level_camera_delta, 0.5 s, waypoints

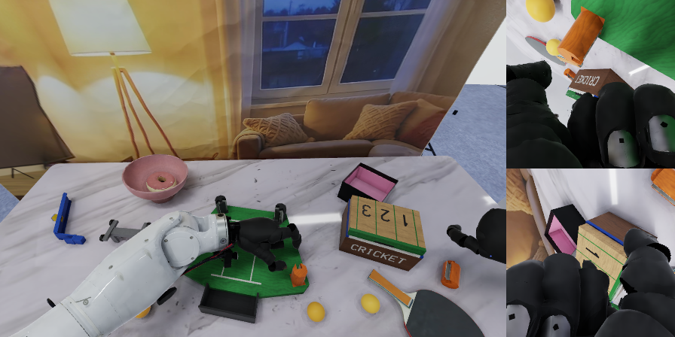R 453 435 244, 31 84 44, 65 15 -74, 47, tips -65 -103 192, -54 -162 206, -50 -116 104, -25 -109 113, -14 -106 107. L 70 515 246, 70 50 -50, 58 0 81, 42, tips -28 112 211, -14 155 213, -23 116 122, -2 110 119, 11 106 111. Camera 619, -1 69 72, 100 2 0

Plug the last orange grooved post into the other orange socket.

R533630482497477478503i500500500 L500500500500500500503t501501500i500500500
